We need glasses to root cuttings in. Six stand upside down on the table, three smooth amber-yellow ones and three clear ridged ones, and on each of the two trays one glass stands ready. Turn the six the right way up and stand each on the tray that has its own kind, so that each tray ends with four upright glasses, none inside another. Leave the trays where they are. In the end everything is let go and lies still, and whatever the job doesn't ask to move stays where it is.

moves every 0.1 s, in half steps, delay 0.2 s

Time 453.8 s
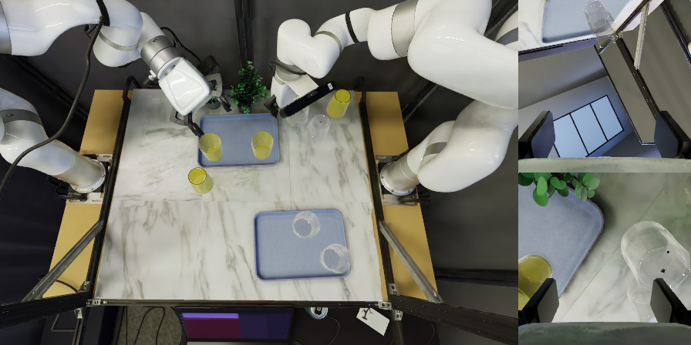C571 R528690375504600494583501555088 L476643330562535430423543453088

R509500504
hold
hold
hold
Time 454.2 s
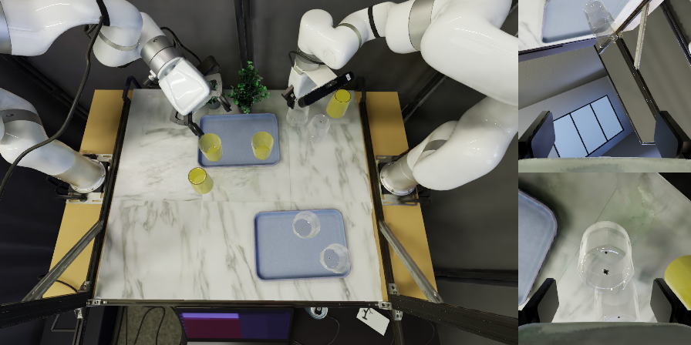C571 R538690382503600494584500554088 L476643330562535430423543453088

R500512500
R500524500
R503532499
R503532497
R502530496
R501530498
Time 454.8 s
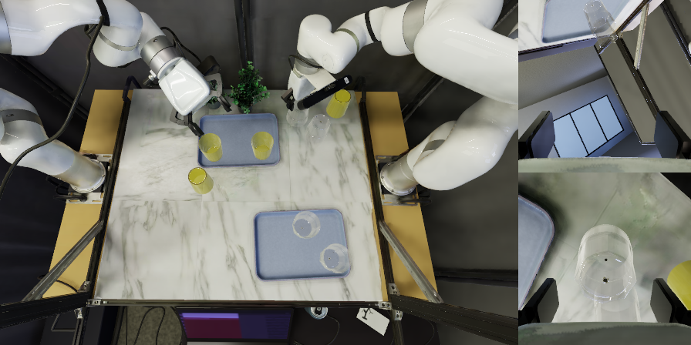C571 R538695382503600494584500554088 L476643330562535430423543453088

R501530498
R503530497
R502524496501500498493
R501518498501500498493
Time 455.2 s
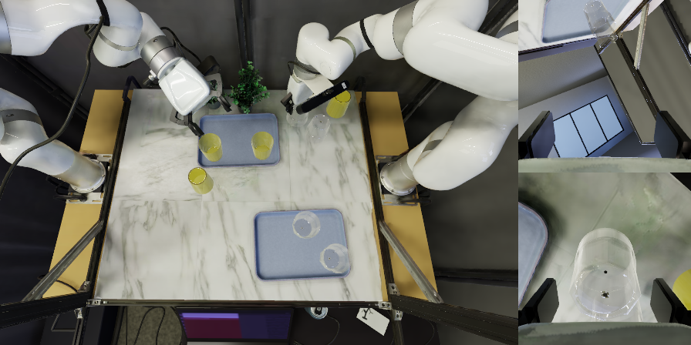C571 R538700382503600494584500554088 L476643330562535430423543453088

R501508498500498500460
R501502498498500499463
R500496500500500500473
R499494502500500500477
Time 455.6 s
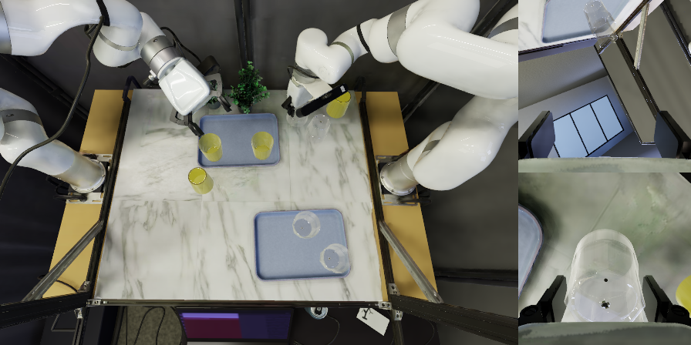C571 R539703382504600494584500554071 L476643330562535430423543453088

R500486500505500498477
R499476502510500498477
R497472501520496494490
R499472502532494488490
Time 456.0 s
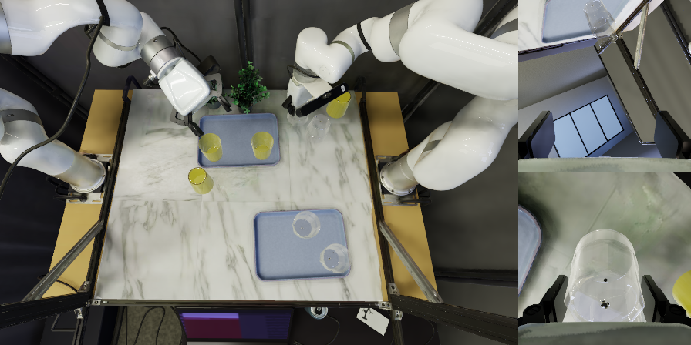C571 R539701382505600497584497554070 L476643330562535430423543453088

R498472499535494487490
R498472499534494489490
R498472499534492489490
R498472499535494487490
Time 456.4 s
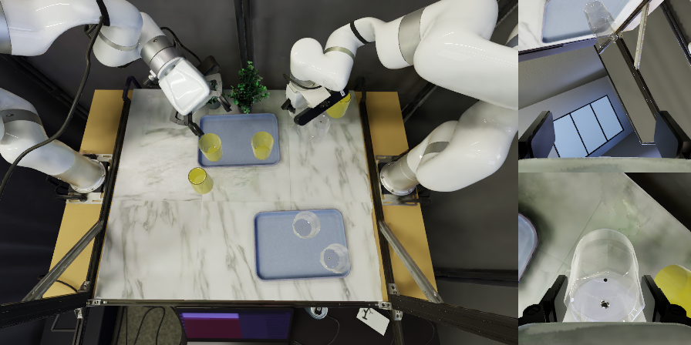C571 R539696383513597520582478553070 L476643330562535430423543453088

R496482498520496494490
R495494497
hold
hold
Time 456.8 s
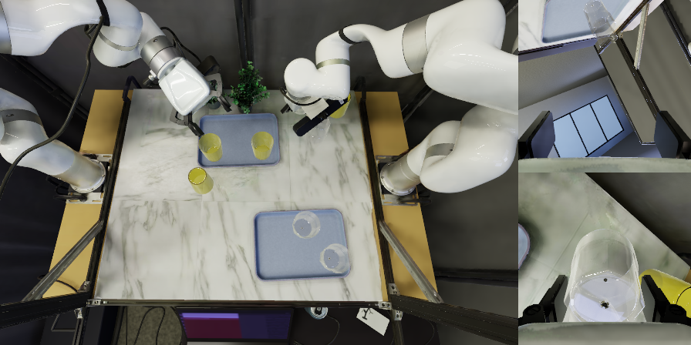C571 R539691383518591538578463550070 L476643330562535430423543453088

hold
R498498495501498498490
R493492481507490494490
R485482466518482491490
R476470451527474488490
R468456441535466490490
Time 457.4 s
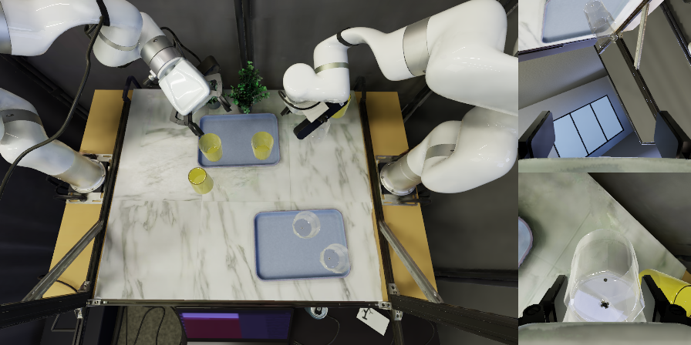C571 R538690380519588543575459552070 L476643330562535430423543453088

R457440436544462496490
R444424430549458503490
R435410421552454511490
R428398407552454522490
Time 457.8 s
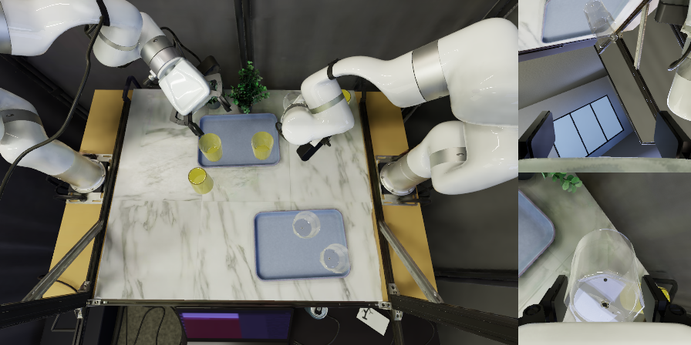C571 R530679369509570571559439553070 L476643330562535430423543453088

R427390396547454531490
R431388387540454536490
R443396385532458537490
R458410395524464533490
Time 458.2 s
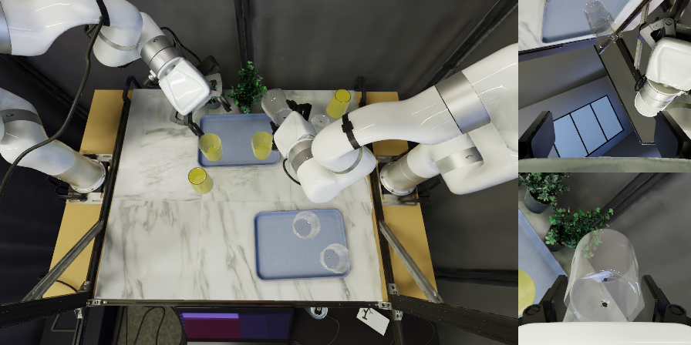C571 R515656349472537589555430546070 L476643330562535430423543453088

R474430418516472527490
R488460450508484517490
R496486480502494505490
R500498496
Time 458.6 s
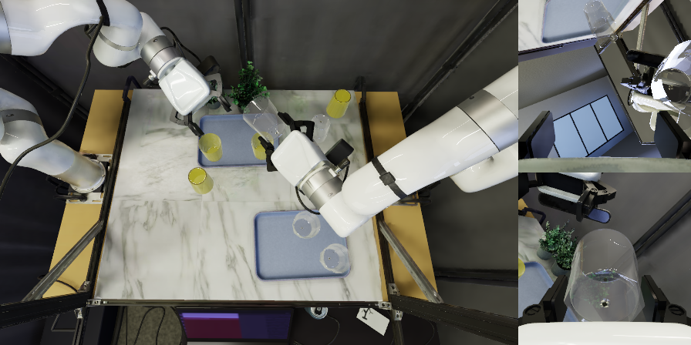C571 R508639330446514583559436549070 L476643330562535430423543453088

hold
hold
hold
hold
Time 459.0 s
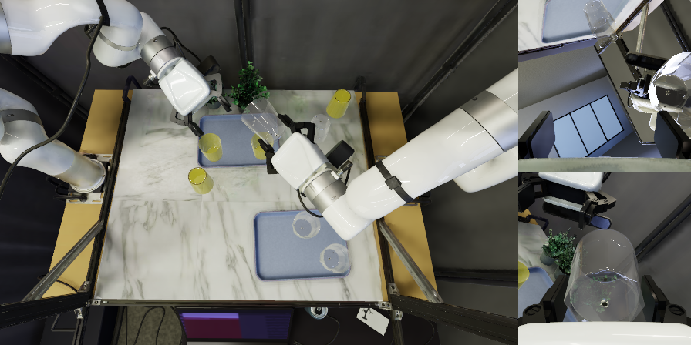C571 R507638329445513582559436549070 L476643330562535430423543453088

L526492514506494492500
L587478545515482478500
L625470563521476470500
L602480547516482479500
L544492518506492492500
L509496504
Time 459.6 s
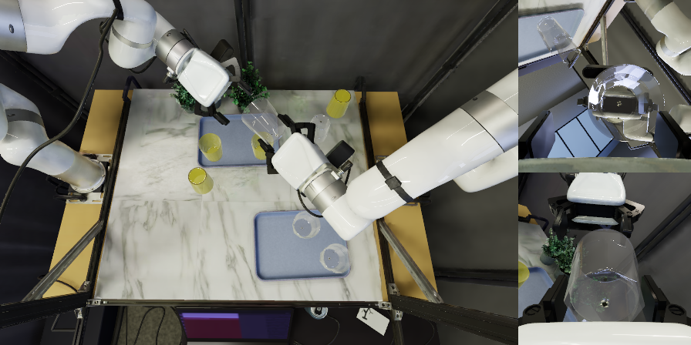C571 R507638329445513582559436549070 L494639339575532442437559450088

hold
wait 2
L510504493
L519508487
L521510483
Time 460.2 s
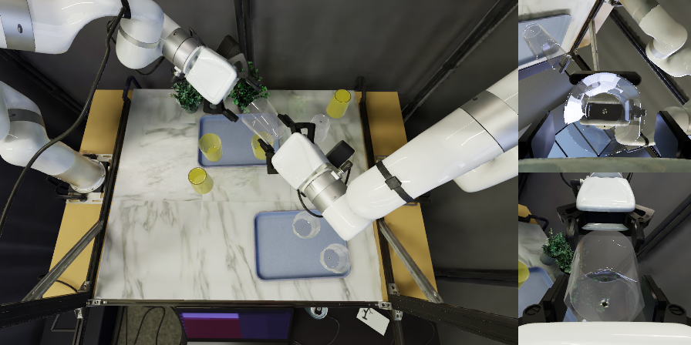C571 R507638329445513582559436549070 L498638340577531445439562450088

L520508485
L519506487
L517506488
L516506490
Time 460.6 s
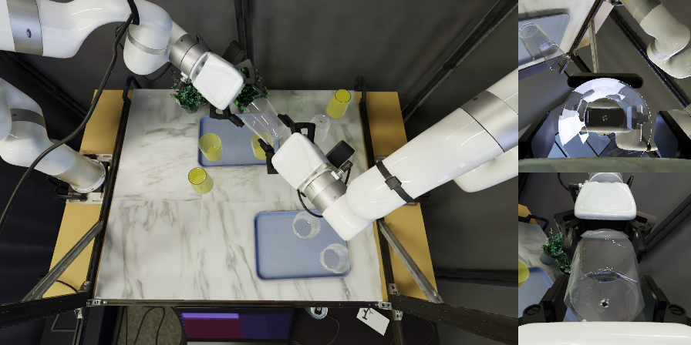C571 R507638329445513582559436549070 L502640337577531445439562450088

L510504493
L509504495
L510504493
L507502494
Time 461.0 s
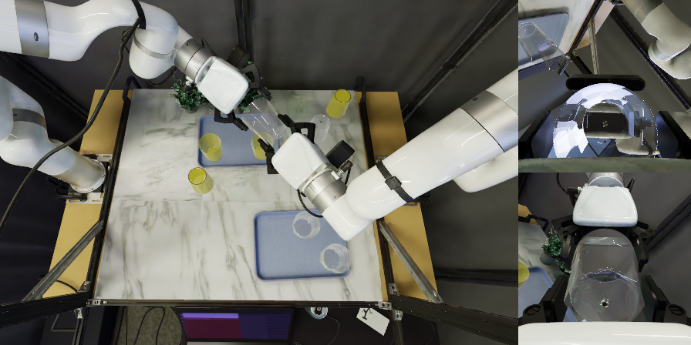C571 R507638329445513582559436549070 L504641335577531444439562450088

L503500497500502500460
L502500501500500500460
L500500500500500500466
L500500500500500500466
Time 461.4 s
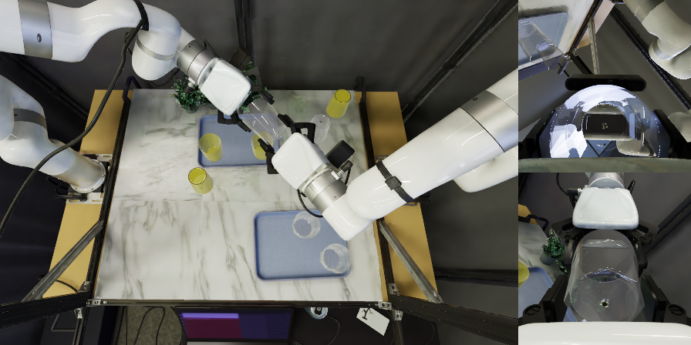C571 R507638329445513582559436549070 L505641334577531444439562450081

L500500500500500500466
R501498498502500501519 L499500502
R501498498502500501519 L498498504
R506492492492508494516 L493492510491510491490
